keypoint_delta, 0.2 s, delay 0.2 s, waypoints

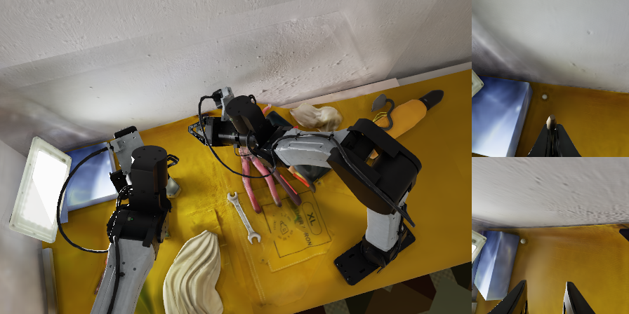R -96 859 370, -83 48 30, 56 76 33, 26. L -220 752 264, -43 56 71, 88 7 47, 5. Camera 950, 0 94 33, 100 0 0

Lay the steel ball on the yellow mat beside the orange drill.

R474496492504510498507502509 L471478451549575430556578439
